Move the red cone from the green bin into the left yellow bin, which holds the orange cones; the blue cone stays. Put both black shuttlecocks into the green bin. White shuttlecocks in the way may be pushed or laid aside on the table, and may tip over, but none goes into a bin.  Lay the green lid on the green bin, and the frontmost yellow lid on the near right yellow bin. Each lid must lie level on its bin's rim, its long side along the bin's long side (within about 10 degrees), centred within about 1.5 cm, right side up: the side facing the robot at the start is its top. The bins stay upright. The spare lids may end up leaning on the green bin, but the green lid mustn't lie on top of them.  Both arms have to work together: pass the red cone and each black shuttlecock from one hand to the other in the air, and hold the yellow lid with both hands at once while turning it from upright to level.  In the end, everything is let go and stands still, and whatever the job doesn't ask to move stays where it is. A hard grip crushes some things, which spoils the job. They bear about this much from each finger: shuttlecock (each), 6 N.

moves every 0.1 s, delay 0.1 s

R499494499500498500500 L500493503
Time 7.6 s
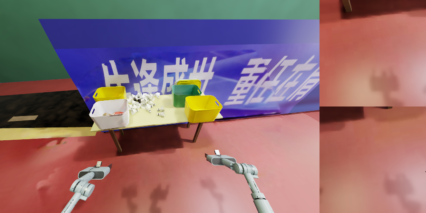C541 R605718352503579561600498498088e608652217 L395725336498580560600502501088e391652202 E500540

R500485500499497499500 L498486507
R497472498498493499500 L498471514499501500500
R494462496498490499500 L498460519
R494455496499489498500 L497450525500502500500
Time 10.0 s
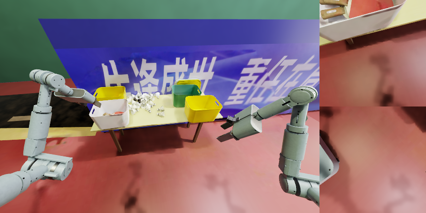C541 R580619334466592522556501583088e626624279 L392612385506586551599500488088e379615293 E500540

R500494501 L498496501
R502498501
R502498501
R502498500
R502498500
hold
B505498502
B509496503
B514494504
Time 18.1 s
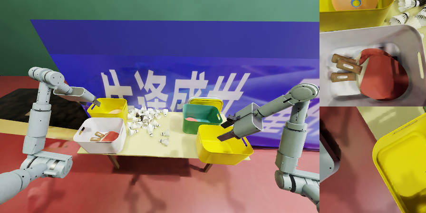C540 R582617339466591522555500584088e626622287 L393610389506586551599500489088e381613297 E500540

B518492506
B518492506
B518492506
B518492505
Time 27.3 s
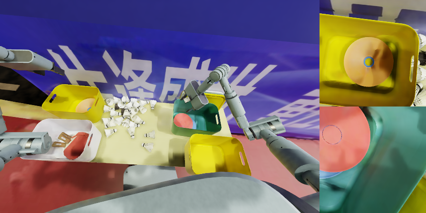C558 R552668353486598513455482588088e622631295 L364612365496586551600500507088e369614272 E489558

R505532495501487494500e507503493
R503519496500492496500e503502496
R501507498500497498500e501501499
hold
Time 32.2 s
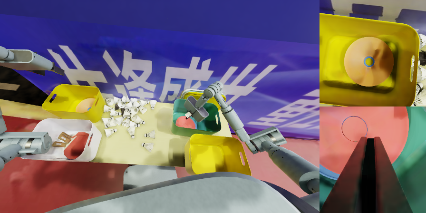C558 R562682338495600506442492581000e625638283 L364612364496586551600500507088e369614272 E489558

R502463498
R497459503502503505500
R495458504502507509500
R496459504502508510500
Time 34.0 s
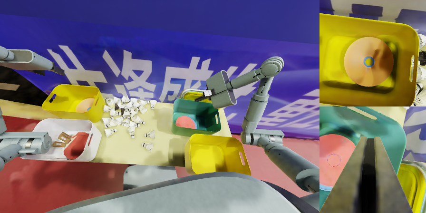C559 R560623336458588522483469593014e620629285 L367606364497586551600500505088e370608271 E489558

R500500500500500500540
R500500500500500500540
R500500500500500500539
R500500500500500500520
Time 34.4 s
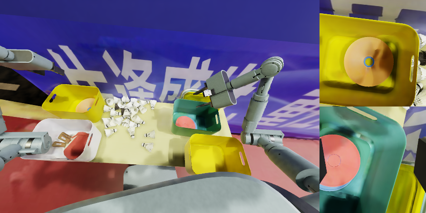C559 R560623336458588522483469593085e620629285 L367606364497586551600500505088e370608271 E489558

hold
hold
hold
R498509503500499498500e500501499
R492535509499494492500e501504494
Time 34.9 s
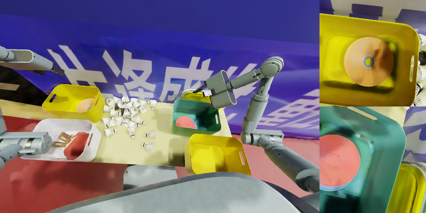C559 R560624337459589522481469593089e620630284 L367606364497586551600500505088e370608271 E489558

R489567513499489485500e503508489
R492591512499485480500e505510485
R500601506499482477500e505509484
R508590500499483479500e505508486
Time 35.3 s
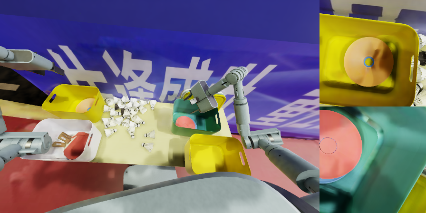C559 R557659342480597515454478586089e621632280 L367606363497586551600500505088e370608271 E489558

R508558496499488486500e504505491
R504524497499495495500e502502496
R501505499
hold
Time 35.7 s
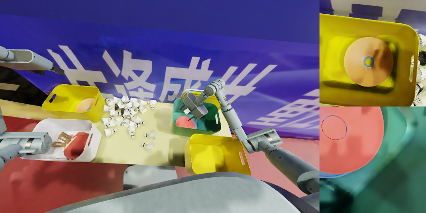C559 R559674341491599512444484581089e622634277 L367606363497586551600500505088e370608271 E489558

hold
hold
R499508501e501501498
R497529503e506501494
R499552502e512502489
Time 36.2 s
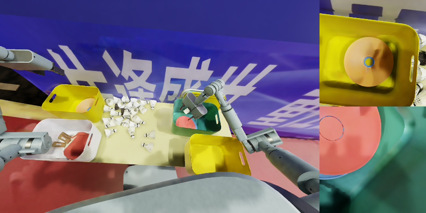C559 R557679343490599513444483581089e624634276 L367606363497586551600500505088e370608271 E489558

R503565498e515502486
R507562495e514502487
R507542495e509501491
R504517497e504500496
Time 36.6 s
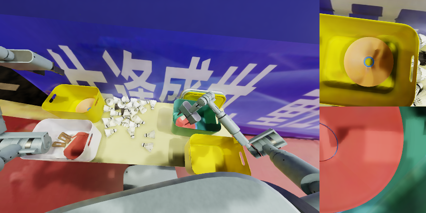C559 R560703341491599512444485581089e628635271 L367606363497586551600500505088e370608271 E489558

R502503499
hold
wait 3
R498508502498500498500e491501506
R495521506493500494500e476500518
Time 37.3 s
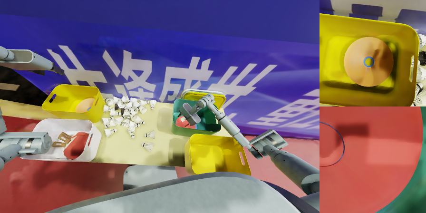C559 R560704342492599511444486582089e627635272 L367606364497586551600500505088e370608271 E489558

R493522506492500494500e472499521
R494509505496500498500e485499511
R498502502
hold
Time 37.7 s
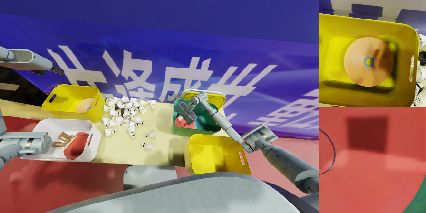C559 R558709344497600503443495582089e621635277 L367606363497586551600500505088e370608271 E489558

hold
hold
R501501499499500499500e498500502
R501501499497500497500e493498507
R500501499496500497500e491498509
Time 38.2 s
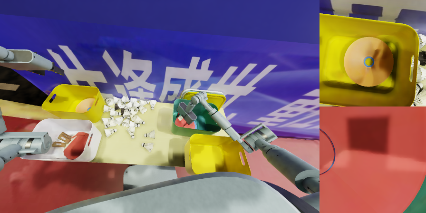C559 R559710344498600502444497583089e620635278 L367606363497586551600500505088e370608271 E489558

Re495499505
hold
hold
hold
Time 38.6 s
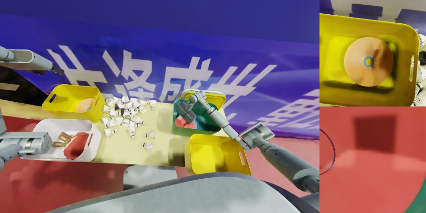C559 R559710344499600500443500582089e618634280 L367606363497586551600500505088e370608271 E489558

hold
R499500502500500500460
R498500504500500500460
R496498506501500500460
R496497505500500500460
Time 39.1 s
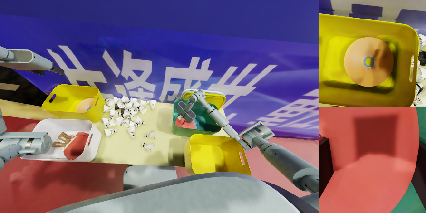C559 R558709345500600500442500582052e617634281 L367606363497586551600500505088e370608271 E489558

R497498506500501500460
R498499504500501500460e491503499
R498498502500501500460e492504496
R498498500500500500460
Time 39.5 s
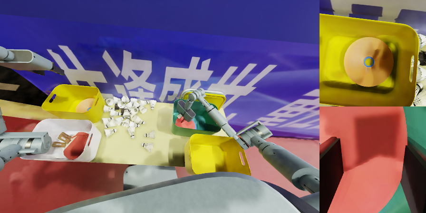C559 R557708346500600499443500582040e615634282 L367606364497586551600500505088e370608271 E489558

R499496500500500500462
R500494500500500500464
R500492500500500500466
R500491500500500500468
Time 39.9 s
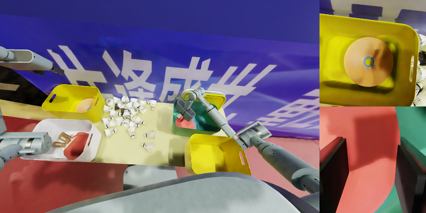C559 R557705346500600500442500582032e615634282 L367606363497586551600500505088e370608271 E489558

R500488500500501500470
R500486500500501500472e496502499
R501482501500501500475e496501499
R501480501500500500478
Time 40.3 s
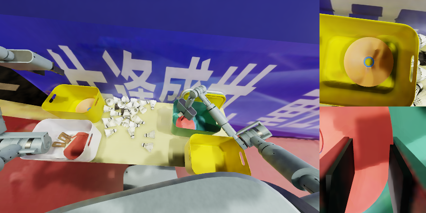C559 R558700346500600499443501582022e615634282 L367606363497586551600500505088e370608271 E489558

R503477498500500500480
R506474494500500500482
R511473489501500500485
R513472486501500500487
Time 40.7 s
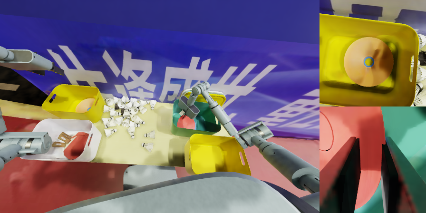C559 R559689343500600500443500582013e616633282 L367606363497586551600500505088e370608271 E489558

R516474484500501500489e511502491
R517476483500501500491e511503489
R517477480500500501493
R517477479500500500495
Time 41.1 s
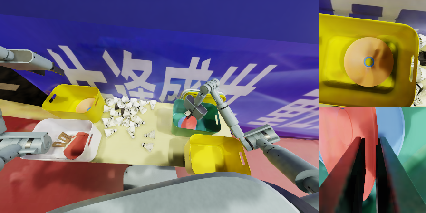C559 R566678335500600499443500582005e621633280 L367606363497586551600500505088e370608271 E489558

R510471488
R502463498
R497459502502503505500
R495458502503506509500
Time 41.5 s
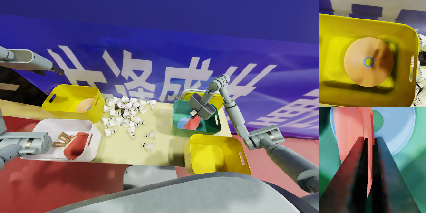C559 R568664332498600500445499583003e623631281 L367606363497586551600500505088e370608271 E489558

R496459502503508510499
R496459502503509511499
R496458502503509512499
R496459502503509512499
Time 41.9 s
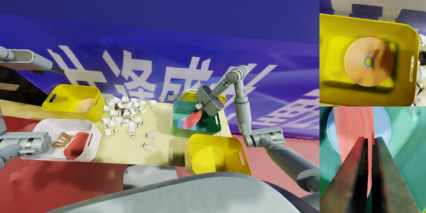C559 R567646333482598506457487589003e621630283 L367606364497586551600500505088e370608271 E489558

R495459502502509512499e485500506
R495458502503510512499e482499508
R494458502503510512499
R495458502503509513499
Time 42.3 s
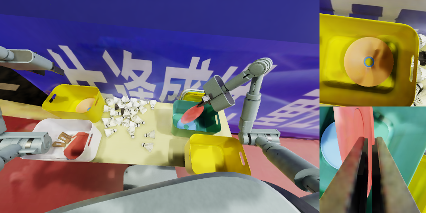C559 R565629333467593513474478594003e617630286 L367606364497586551600500505088e370608271 E489558

R497476502502505508499
R500494501
hold
hold
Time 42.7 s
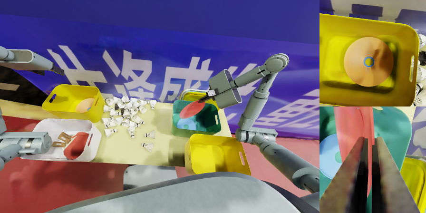C559 R564622334461590517479474594003e612630287 L367606364497586551600500505088e370608271 E489558

R490500502499502503499e493503498
R464501507497508512499e475512490
R435500512494515524499e453521476
R418498513489520532499e436526463
R414496514484524536499e426523453
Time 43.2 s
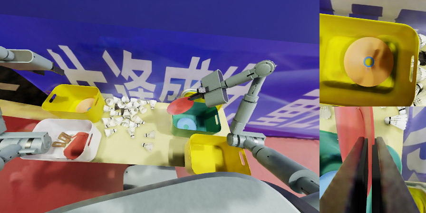C559 R540621339438576521507479598003e596635279 L367606363497586551600500505088e370608271 E489558

R421495515481525536499e425516448
R437497514479524532499e432508449
R455499511481520525499e446501457
R474501506488512515499e467499472
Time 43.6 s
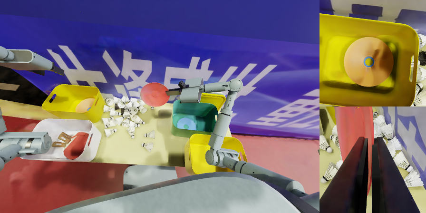C559 R514619347418548530543518588003e572640262 L367606363497586551600500505088e370608271 E489558

R490502501495504506499e487499489
R498501499
hold
hold
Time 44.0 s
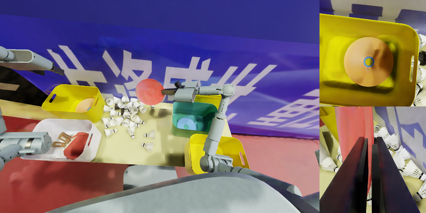C559 R511619347417545532545524586003e565640257 L367606363497586551600500505088e371608271 E489558

hold
L512503503500505499500e502501501
L544508511501517498500e508503502
L584512516502531496500e516506504
L619513513504543494500e523507506
L642510501507549491500e527509505
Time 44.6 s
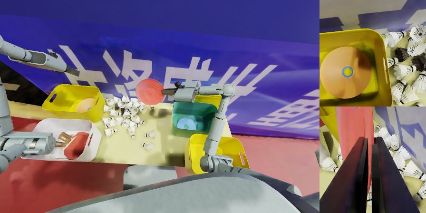C558 R509625351416545530544524587003e564646261 L396615370523583550593496465088e375616274 E489558

L650504485508550488500e529509505
L643496471509547487500e530508505
L622490464509539486500e527507503
L593488465507530488500e521506502
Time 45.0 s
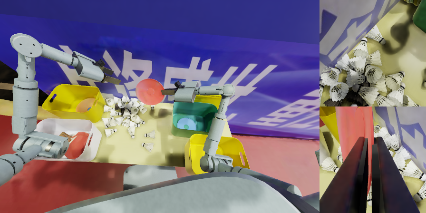C558 R509625351416545530544524587003e564646261 L456613360566569530548492412088e385618275 E489558

L555491476504518492500e513503501
L520496490502506497500e505502500
L503500498
hold
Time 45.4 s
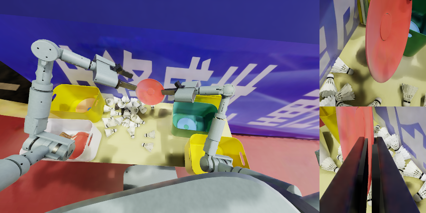C559 R511619347417545532545524586003e565640257 L472606352575564520531493405088e391614274 E489558

hold
hold
L509509504500501499500e506502500
L528525509e516506499
L532529508499502499500e519506498
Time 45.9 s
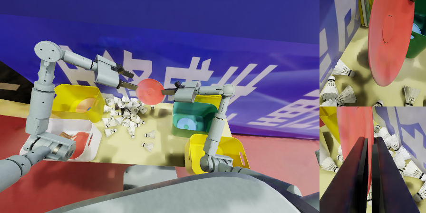C558 R509625351416545530544524587003e564646261 L476617357575563521532493406088e392621275 E489558

L517515503e511503500
L504503501
hold
hold
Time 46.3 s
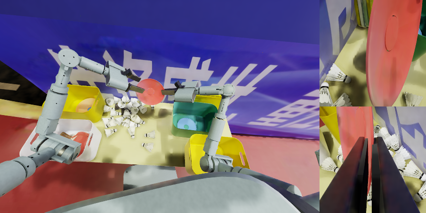C558 R509625351416545530544524587003e564646261 L479620357576563519531491405088e395622275 E489558

hold
L500500500500500500460
L500500500500500500460
L500500500500500500460
L500500500500500500460
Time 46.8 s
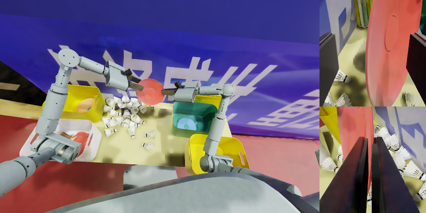C558 R509625351416545530544524587003e564646261 L479620357576563519531492405040e395622275 E489558

L500500500500500500460
L500500500500500500477
L499500500499499500494
L500500500499499500495
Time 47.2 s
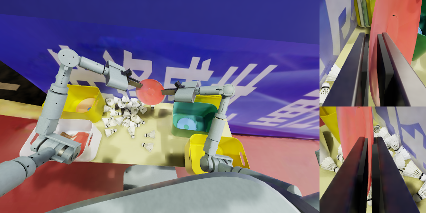C558 R509625351416545530544523587003e564646261 L479620357575563519530492405005e395622275 E489558

hold
R500500500500500500540
R500500500500500500540
R500500500500499500534
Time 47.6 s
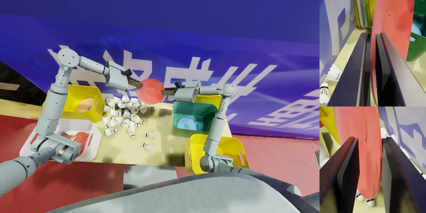C558 R509625351416545531544524586037e565646261 L479620357575563519531492405002e395622275 E489558

R500500500500500500513e509503501
Re509503500
hold
hold
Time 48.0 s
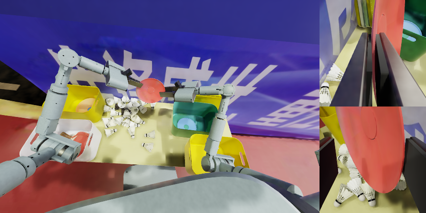C558 R509625351416545530544524586050e566646261 L479620357575563519531492405002e395622275 E489558

hold
hold
L483507507497496501499e492499500
L436523523488485504499e473494499
L375537536477471507499e450487498
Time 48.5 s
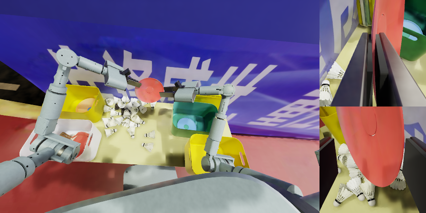C559 R512619348417545532546524586050e567641257 L471618358573566520538485409002e390614273 E489558

L326537535470460507499e432479494
L387518519483474504499e456485495
L378507507483471502499e454482491
L331504494475458499499e438472485
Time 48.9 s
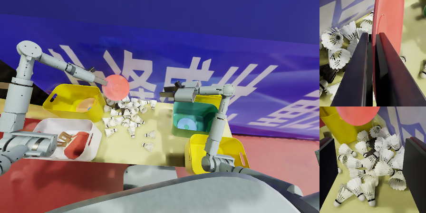C558 R509625351416545530544524586050e567646261 L401636370554580527581460457002e366612271 E489558

L382498495486472499499e457480488
L402491485488475497499e464481487
L391486475485470495499e461477484
L414485480491477497499e469481486
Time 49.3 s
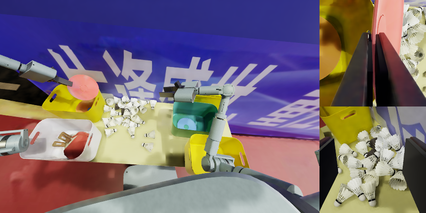C559 R511619347417545532546524586050e568641257 L360628363547584529588452498002e354600266 E489558

L468493492497491499499e488493494
L494499498
hold
hold
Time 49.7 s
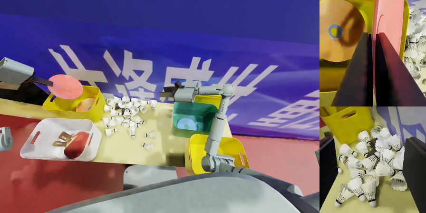C558 R508625351416545530544524587050e566646261 L349631361544584532587451507002e347604264 E489558

hold
L501515503500500499499e502505499
L501551509501500498499e507515495
L501593508e513526491
L501618499e516532488
L502614488498500500499e515529487
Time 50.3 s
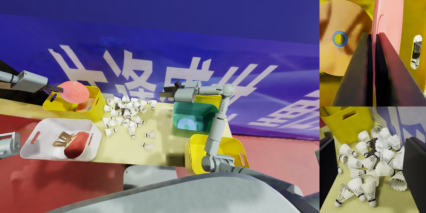C558 R508625351416545530544524587050e566646261 L349663365546582534586450506001e350610261 E489558

L502578486498500501499e510520490
L502533492e505508496
L501506498
hold
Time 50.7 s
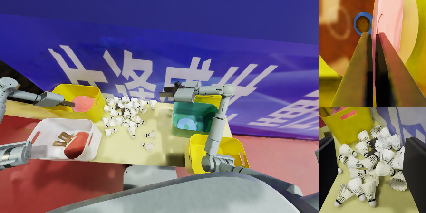C558 R508625351416545530544524587050e566646261 L349684360545584531587451508001e354617258 E489558

hold
hold
L500505501500500503540
L499509501500500506540
L498512500500500507540
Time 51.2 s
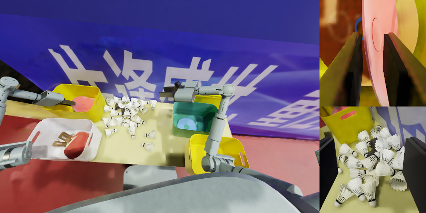C558 R508625351416545530544524587050e566646261 L349684362541585532589455507036e354618257 E489558

L498514499500500508526
L498514500500500509511
L498515500500501509500
L499515500500501509500
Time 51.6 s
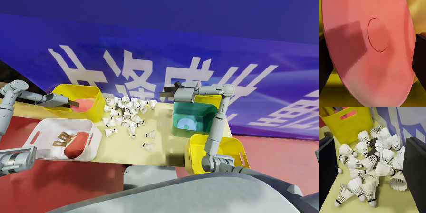C558 R508625351416545530544524587050e566646261 L347690362530590532594466507062e356621255 E489558

L498515500499500509500
L500510500499500506500
L500510500500500506500
L498513501501500508500
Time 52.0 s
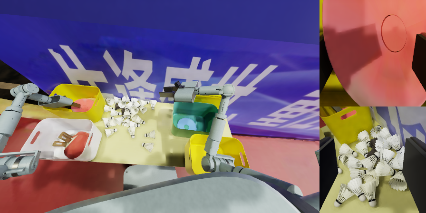C559 R511619347416545531545524586050e568641257 L349689362520593532597477506062e359618253 E489558

L499510499500500505500
L495503499
L488500500
L492500501
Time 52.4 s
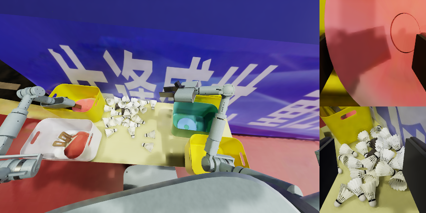C559 R511619347416545531545524586050e568641257 L347692361516594532598481506062e359619252 E489558

L497490501
L500480500
L503468501
L505460501
